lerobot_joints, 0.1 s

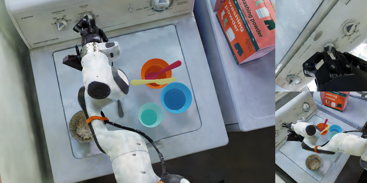R joints 36 63 -36 -60 11 173 73, 929 244 114, 86 0 -51, 38 67 64, 28. Camera 485 161 1155, 14 -3 -99, -22 -98 0
{"j1.pos": 36.0, "j2.pos": 62.7, "j3.pos": -35.6, "j4.pos": -60.2, "j5.pos": 10.7, "j6.pos": 173.2, "j7.pos": 72.8, "grip.pos": 32}

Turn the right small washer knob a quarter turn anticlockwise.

{"j1.pos": 35.9, "j2.pos": 62.9, "j3.pos": -35.1, "j4.pos": -58.9, "j5.pos": 11.5, "j6.pos": 171.7, "j7.pos": 72.5, "grip.pos": 32}
